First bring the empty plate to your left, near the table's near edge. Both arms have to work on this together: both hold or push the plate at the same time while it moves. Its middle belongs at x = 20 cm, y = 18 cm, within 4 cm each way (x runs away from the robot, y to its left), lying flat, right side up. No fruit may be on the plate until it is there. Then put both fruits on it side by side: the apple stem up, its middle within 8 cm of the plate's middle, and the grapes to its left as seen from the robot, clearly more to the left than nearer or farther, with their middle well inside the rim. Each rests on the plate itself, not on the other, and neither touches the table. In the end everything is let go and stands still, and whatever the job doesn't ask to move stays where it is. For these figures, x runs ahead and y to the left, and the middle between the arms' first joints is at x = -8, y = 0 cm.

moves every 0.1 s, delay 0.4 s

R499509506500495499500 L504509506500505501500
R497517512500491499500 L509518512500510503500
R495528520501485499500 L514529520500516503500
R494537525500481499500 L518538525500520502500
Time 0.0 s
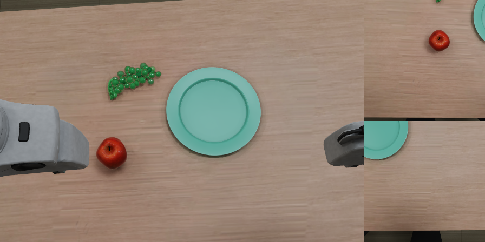C571 R573632285499600494600501506078e578541175 L448630281503600496600498509078e453541169

R495536523500483499500 L516538523499518501500
R496538524499482499500 L516540524499519501500
R496538526500481499500 L516540525499520501500
R497532524500483499500 L514533524500518501500
R497533526500482499500 L515535526499519501500
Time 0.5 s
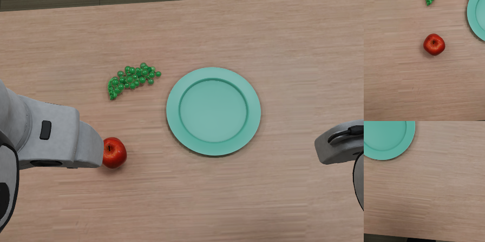C571 R571638290500600496598501518078e578539182 L451636286501600498600499496078e452539176

R497535527500481499500 L516536528500520501500
R497531525500482500500 L515533525500518501500
R497534526500482500500 L516536526499519501500
R496536527500481500500 L517538528499520501500
R497533525500483499500 L515534526500518501500
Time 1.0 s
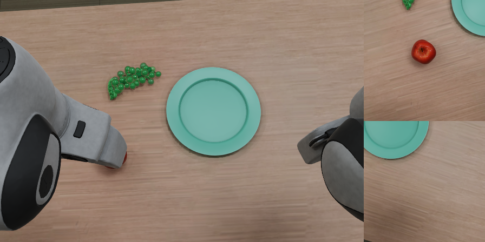C571 R569650297501600496593500538078e578536199 L457648293500600498597499475078e452536192

R497535526500482499500 L516537527500519500500
R496537528500481499500 L517539528500520500500
R497533525500483499500 L515535525500518500500
R497536526500482499500 L517538527499519500500
R497538528500480499500 L518540528500520501500
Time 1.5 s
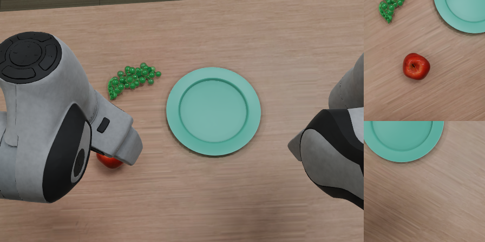C571 R567661305501600498583500556078e576536215 L462659301499600498589500454078e453536209

R497534525500482500500 L516536526500518501500
R497536527500482500500 L517538527500519500500
R495538528500481500500 L518540528500520500500
R495534525500483500500 L516536525500518500500
R494537526500482500500 L517539526500519500500
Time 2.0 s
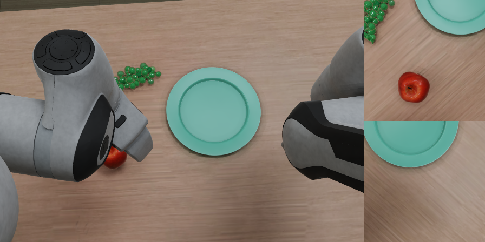C571 R565672313502600498569500573078e574539231 L468670309499600499577500436078e455539226

R494539528500481500500 L518541528500520500500
R496535525501483500500 L516536525500518500500
R497537526501482500500 L517539527500519499500
R497539527501481500500 L518541528501520499500
R497535525500483501500 L516537525501518499500
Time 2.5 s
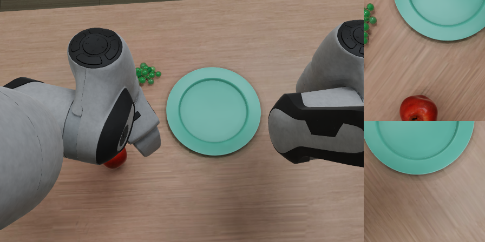C571 R563683320502600499552500585078e572546245 L473681317499600499561500421078e458546241

R496538526500482501500 L517539526500519499500
R496540527500481501500 L517541527500520499500
R496536524501483501500 L515537525501518499500
R496539524501482501500 L516541526501519499500
R496539523501482501500 L515541525501519499500
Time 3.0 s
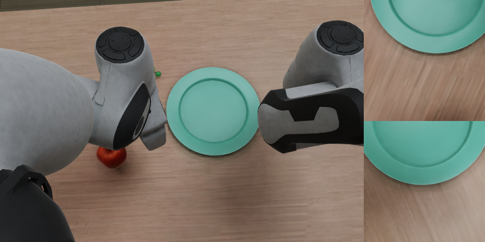C571 R561694328502600499533500594078e571554258 L479693325499600499542500409078e460555253

R496537522501483501500 L514540523500518499500
R497535519501486501500 L512537520500514499500
R498531515501489501500 L509533516500511499500
R499527512501491501500 L506528513501509499500
R499522510501493501500 L505524510501507499500
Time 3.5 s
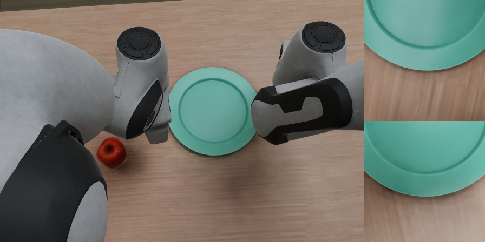C571 R559705335501600499513501599078e572564268 L484705332499600499521500402078e462565263

R499518508501494501500 L504520508501506499500
R499516507501495500500 L503517507501505499500
R499515506501496500500 L503516506501505499500
R499514505501496500500 L503515506501505499500
R500514505501496501500 L503515505501505499500
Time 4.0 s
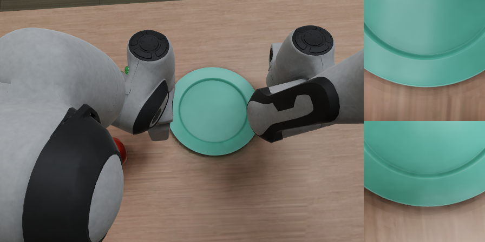C571 R558714339500600499502501600078e572572274 L487714336499600499511499401078e463574269

R500512504501496501500 L503513505501504499500
R500509503501497500500 L503510504501503499500
R500507503 L502508503501503499500
R500505502 L502506503
R500504502 L502505502
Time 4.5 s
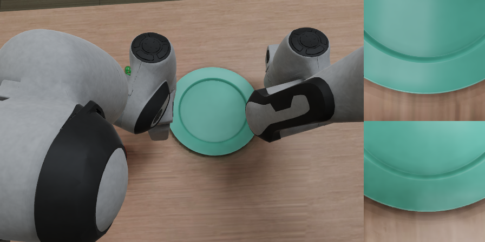C571 R557718341500600499498501600078e572575276 L487718338499600499507499400078e463577271

R500504501 L502505502
R500504501 L501505501
R501504501 L500504501
R501502501 L500502500
L499500501
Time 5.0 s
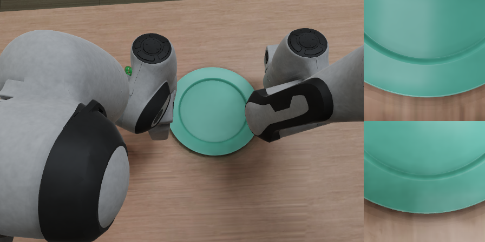C571 R557719341500600500497500600078e572576277 L488719338499600500505500400078e463579272

L499499500
hold
hold
hold
hold
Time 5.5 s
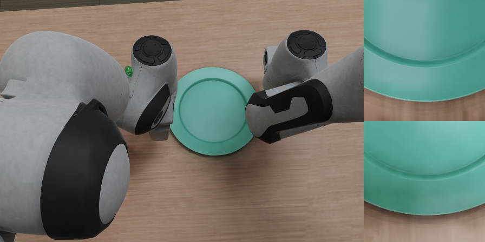C571 R557720341500600500496500600078e572577277 L488720338500600500504500400078e463580273

R498505499 L499504499
R496510499 L497509499
R496510499 L497509500
R496513500 L497513500
R497513501 L498513501
R497513501 L499514502
R498512501 L499513502
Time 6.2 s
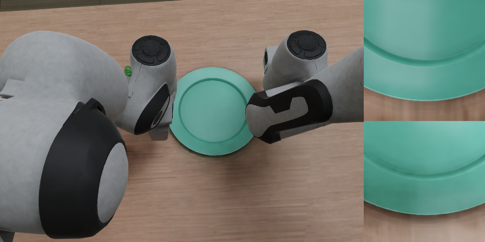C571 R557721341500600500496500600078e572578277 L488721338500600500504500400078e462580273

R497512502 L500512503
R497511502 L500512503
R496511502 L500511503
R497508502 L500509503
R497506501 L500506503
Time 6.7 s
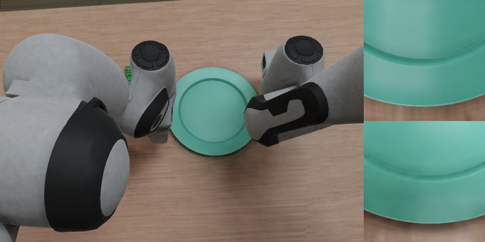C571 R557725341500600500496500600078e572581279 L487725338500600499504499400078e462583274

R498503501 L499504503
R498502501 L499503502
R498501501 L499502502
R498501501 L499502502
R499501501
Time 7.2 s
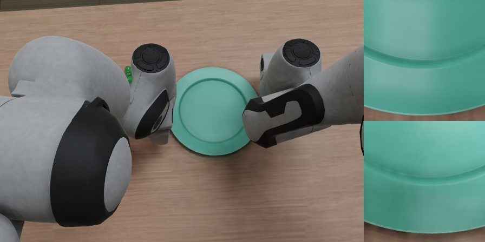C571 R557727341499600500495500600078e572583280 L488727338501600499504499400078e462585275

hold
hold
hold
hold
R497500500 L503500499
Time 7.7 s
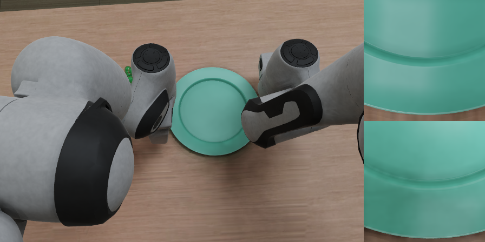C571 R556728341500600500495500600078e571583280 L487728339500600500503500400078e463586275

R494501500 L506500499
R491501500 L509500499
R490501500 L511500500
R489500500 L511500500
R490500500 L510500500
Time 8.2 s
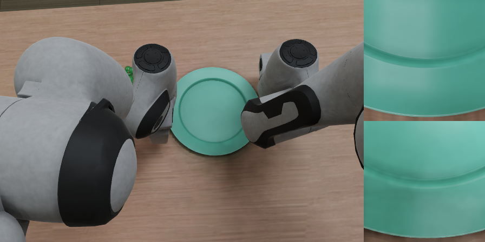C571 R556728341500600500496500600078e571584280 L488728339500600500503500400078e464586275

R494500500 L507501500
R495500500 L505501499
R495500500 L505500498
R495500500 L505500498
R495500500 L505500498
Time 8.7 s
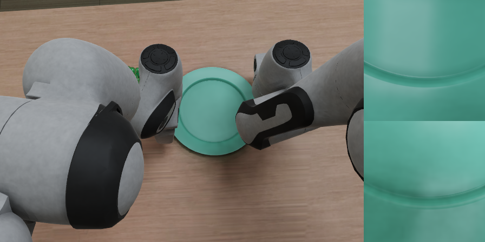C571 R553728341501600501496499600078e569584280 L491728339500600501503501400078e465586275

R495500500 L505500498
R495500500 L505500498
R495500500 L505500498
R495500500 L505500498
R495500500 L505500498
R495500499 L505500498
R495500499 L505500498
R495500499 L505500498
R495500499499500501495 L505500498499499499495
R495500499499500501495 L505500498499499499495
R495500499499500501495 L505500499499500499495
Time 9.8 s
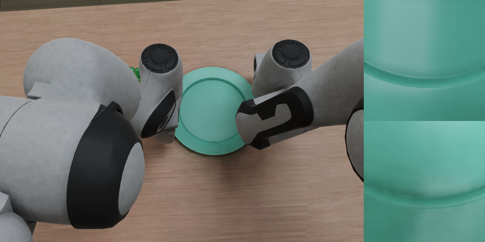C571 R553728341501600501496499600078e569584280 L491728339499600500504500400078e465587275

R494499499 L506500499
R494500498 L506500499
R494500498 L506500499
R494493496 L507493497
R494487494 L509487494
R496483482 L511483482
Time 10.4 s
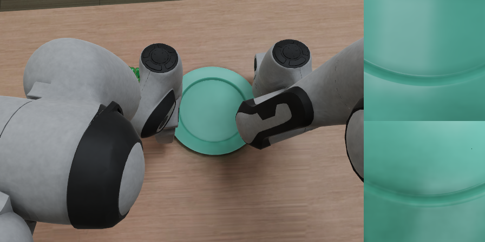C571 R553728342501600501496499600070e569584280 L490728339499600500505500400070e465586275

R498479470 L513480470
R500479456 L515479457
R501479447 L516479448
R500480448 L515480450
R498482446 L513482448502501498500
R497482446 L512483448503501498500
R496483450 L510483452503501498500
R494483448 L509483450503501498500
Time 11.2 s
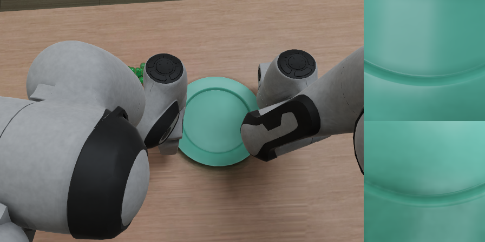C571 R556727332502600499495501600070e569580278 L493727329499600497505497400070e467583273

R493483447 L508483449503501498500
R492483451 L507483453503501498500
R489483449 L504483452503501498500
R487484448 L501483452503502498500
R486484452 L500483455504502497500
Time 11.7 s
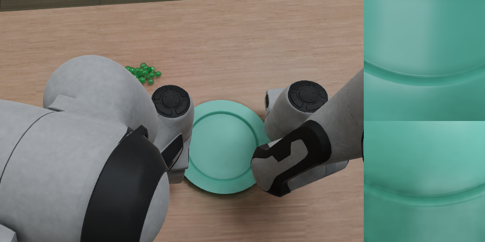C571 R558727316501600498496502600070e568575276 L495727313498600497506497400070e472577269

R481484452 L496483455504502497500
R477484452 L492483455503501497500
R476484457 L491483459503501497500
R470484459 L485483461503501497500
R466484462 L480483464503501496500
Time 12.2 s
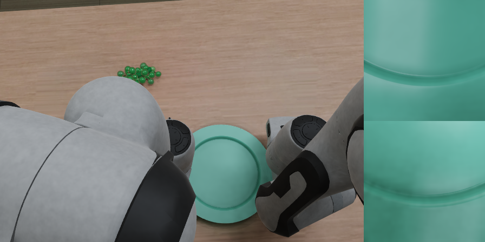C571 R558726299501600498495502600070e563573273 L495727296497600497505497400070e478574265

R466484467 L481483469503501496500
R461485470 L476483472503501496500
R457485473 L471484476503502496500
R457485477 L472484481503502496500
R453485480502501502500 L469485484503503496500
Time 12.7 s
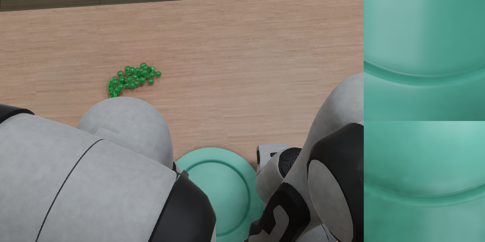C571 R550726284501600498495502600070e553573270 L487726281497600497505497400070e481572263

R451486483502501502500 L466487486503503496500
R454486486502501502500 L469488489503502495500
R451486489 L466490491503502495500
R449487492 L464492493503502495500
R452488494 L467492495503503495500
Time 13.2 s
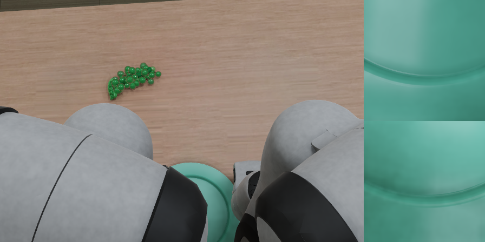C571 R537726275502600498495502600070e541572264 L474725272496600497506497400070e479572264

R450489495 L465493496503503495500
R448490496 L464493496503503495500
R452490496 L467494497503502495500
R454493497 L470496497503502495500
R460494497 L476498498503502495500
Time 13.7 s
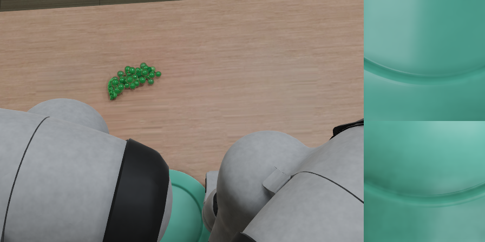C571 R521725271500600501496499600070e532572257 L458724268496600497506497400070e471574267

R466496498 L481499499503503495500
R471498499 L486500500503503495500
R475499500 L491501501503503495500
R479500500 L494500501503503496500
R484499500 L499499501503503496500e481501502
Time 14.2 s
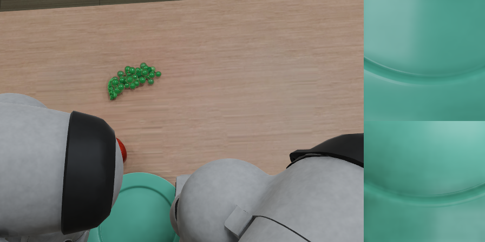C571 R507725269500600501496499600070e526572251 L444724266496600497507497400070e461576271

R487501500 L503500501503503496500e483502502
R489503500 L504501501503502495500
R490505500 L505503501503502496500
R489506500 L504505501503501496500
R490505500 L505505501503501496500
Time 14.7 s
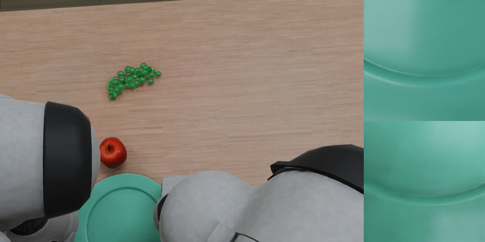C571 R500725269500600501496499600070e523573249 L437726266496600497506497400070e456578273

R491503500 L506503501503501496500
R492500500 L507500501503502497500
R492498500 L508498502504502497500
R493498500 L508497501503502497500
R493498500 L508498501503501497500e493499500
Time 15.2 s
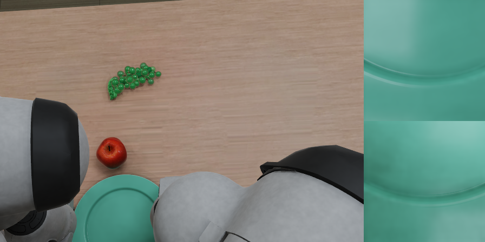C571 R499728268501600501496499600070e521575249 L436728265497600496506497400070e453580274

R493498500 L507498500502501497500
R493498500 L507498500502500497500
R493498500 L507497500502500497500
R493498500 L508497500502501497500
R493498500 L508497500502501498500
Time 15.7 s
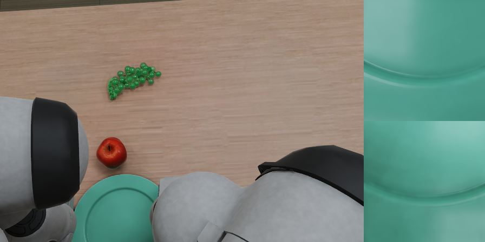C571 R499728268501600501496499600070e521575249 L436728266498600498505498400070e452581274

R493498500 L508497500502501498500
R493498500 L508497500
R493498500 L508497500
R501497500499499501507 L500497500502501498508
R509497500499499501507 L492496500502501498508
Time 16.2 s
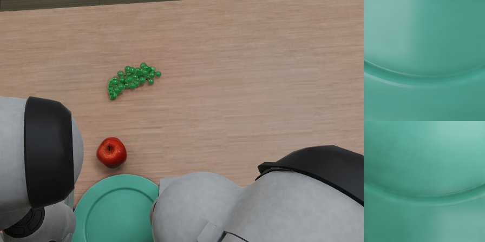C571 R499728268501600501496499600070e521575249 L436729266498600498505498400070e451581274

R513495500499499501506 L488494499502501498505
R518493502 L484492499
R519485503 L485478498e473473485
R520477503 L487464497e474455473
R519464502 L493445505500499499500
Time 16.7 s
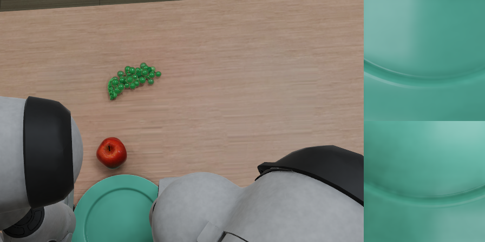C571 R499728268500600500496500600077e521575249 L436728266498600499505499400077e450581274

R518453501 L499430511499497499500
R521450500 L506433522499496499500
R524451500 L509441529499495499500
R527455499498498498500 L511453530499494500500
R532460500498498498500 L511467531499494500500
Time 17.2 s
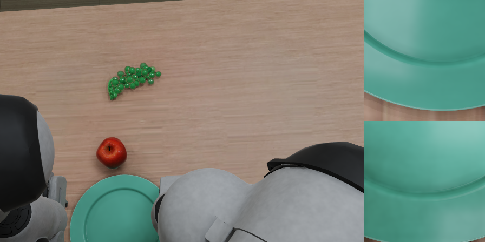C571 R499725269499600501497499600077e523573249 L433723268499600500506500400077e445575270

R535464501498498498500 L510479533498494500500
R538466502498498498500 L508487536498494501500
R540470503498498498500 L506492538498494501500
R542472504498498498500 L506495539498493501500
R543474503498498498500 L506497540498493501500
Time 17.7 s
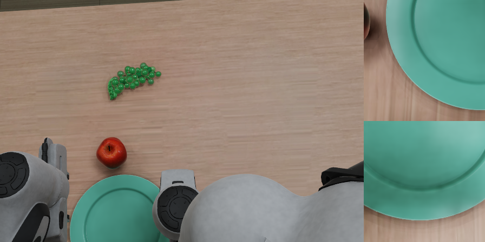C571 R500713270498600501497499600077e531562244 L439707283501600501511501401077e441555253

R545477503498498498500 L506500540497493501500
R545480503498498498500 L506502541497493501500
R545482502498498498500 L505504541497493501500
R545485502498498498500 L505505542497493501500e492515515
R545487502499498498500 L505505542497493501500e493516516
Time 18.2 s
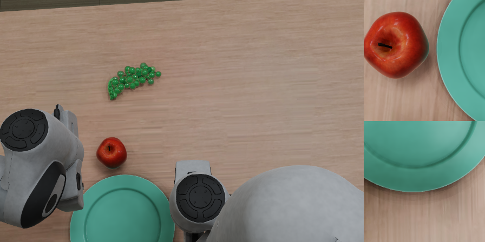C571 R507706273498600501497499600077e539555243 L445704299501600502517502401077e441555252

R545488502 L504505543497493501500
R545489502 L503506544498493501500
R546490503 L502506544498493501500
R546491503 L503506544497493501500
R546491503 L504506544497493501500
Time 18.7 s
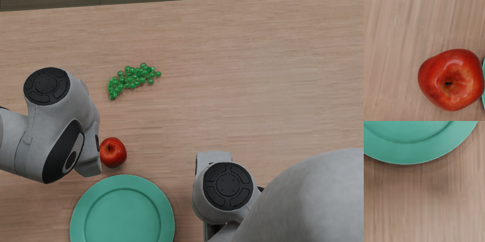C571 R517703276499600501497499600077e545552244 L452703316501600502524501403077e441558256

R545491503 L506506545497494501500
R544492502 L506507545497494501500
R544492502 L505510545497494501500
R543492502 L504513545497493501500
R541492501 L502514542497494501500
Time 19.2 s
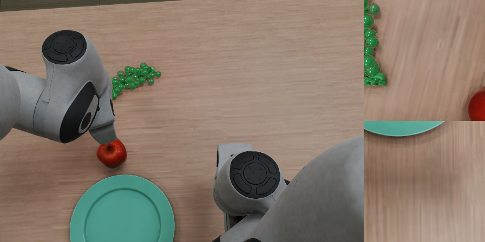C571 R528702280500600500497500600077e551551246 L457703333501600502530502405077e442564262

R535492499 L498514533498495502500
R531492497 L495518524498496502500
R528492496 L491520517498496502500
R527492496 L489521513497496502500
R526492496 L487519511497497502500
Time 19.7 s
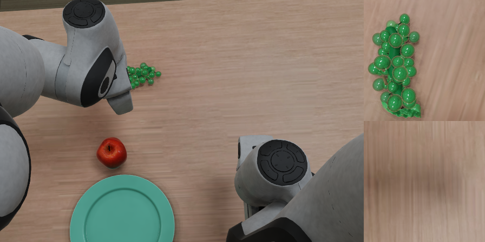C571 R538702283500600500497500600077e556550249 L463705350502600502536501407077e444573269

R525492495 L486516509498497502500
R524492494 L486513508498498503500
R523492494 L486511506498498503500
R522492494 L486510506498498503500
R522492494 L486509506498498503500
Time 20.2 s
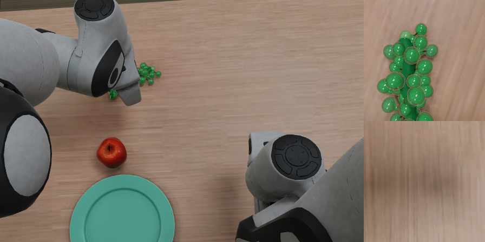C571 R542702285500600500497500600077e559550250 L465711356503600501539500408077e445580273

R521492493 L485508505498498503500
R519492493 L484506503498499503500
R517492492 L484504501498499503500
R516492492 L484502500498499503500
R516492491 L483501499498499503500
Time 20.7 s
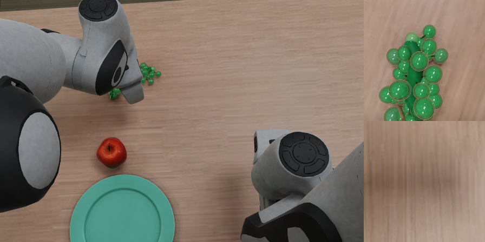C571 R545702286500600500497500600077e561550250 L466715358503600502540500409077e446584275

R516492491 L483500499498499503500
R514493492 L483500499498499503500
R510494495 L486500499498499502500
R504496497 L491499499
L496499499
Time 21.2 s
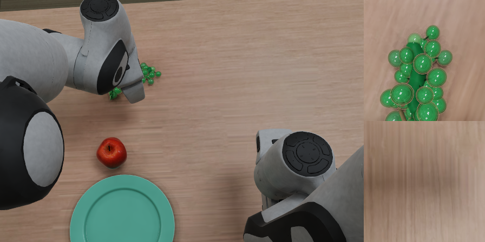C571 R546702286500600500496500600077e561550250 L466716359502600501541500409077e446586276

R498501501
R498502502
R498503501
R498503501
R498503501
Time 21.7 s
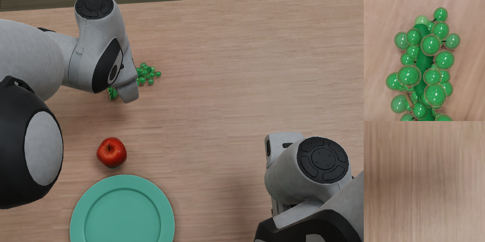C571 R550699284500600501495499600077e564548248 L462717359500600500542500409077e446586276

R498503501
R498503501
R498503502
R499503502
R499503502
R499502502
R499501501
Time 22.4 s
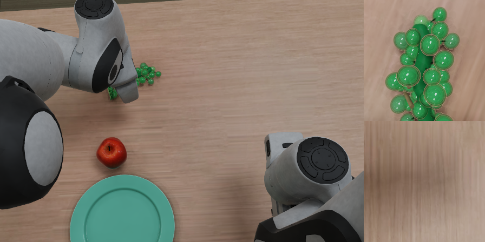C571 R550699284500600501495499600077e564548248 L462717359500600499542499409077e446586276

hold
hold
hold
L503503502
L505506504
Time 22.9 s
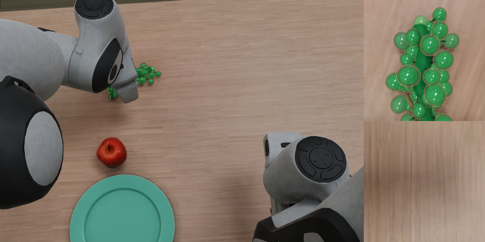C571 R549700284500600500495500600077e563548248 L462716359500600500542499409077e446586276

L509512507
L512517511
L510517511
L510521511
L508523511
L507523510
L505520509
